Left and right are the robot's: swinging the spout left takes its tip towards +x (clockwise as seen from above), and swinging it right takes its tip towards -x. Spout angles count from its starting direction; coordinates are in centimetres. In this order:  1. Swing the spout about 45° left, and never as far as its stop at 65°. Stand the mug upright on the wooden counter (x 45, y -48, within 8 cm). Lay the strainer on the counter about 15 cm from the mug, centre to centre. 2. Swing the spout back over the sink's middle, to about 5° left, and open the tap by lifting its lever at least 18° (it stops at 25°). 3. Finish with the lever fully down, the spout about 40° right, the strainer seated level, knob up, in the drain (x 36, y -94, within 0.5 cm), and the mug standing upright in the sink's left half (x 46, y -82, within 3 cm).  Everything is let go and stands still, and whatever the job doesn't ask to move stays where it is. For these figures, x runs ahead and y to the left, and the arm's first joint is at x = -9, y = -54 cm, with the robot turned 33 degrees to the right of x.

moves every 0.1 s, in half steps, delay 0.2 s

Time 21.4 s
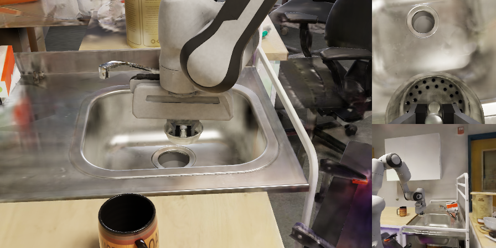C532 R499631443501600499600499493014e578500417

R520494365500510502490
R520494367500510502490
R518510387502508502490
R514524409502508500490
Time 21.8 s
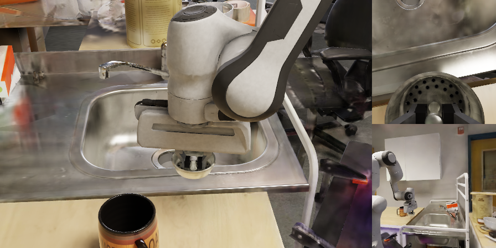C532 R504629412500600499599500485014e583497410

R506546452
R498556476
R494550497
R494536499
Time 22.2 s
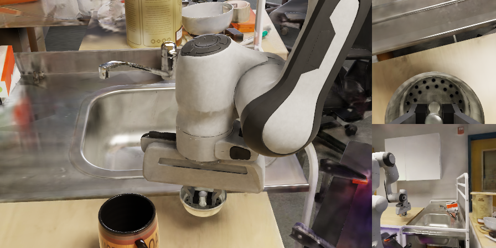C532 R506637402501600500598499482014e581498407

R496512500
hold
R498500500500500500514
R498500500500500500514
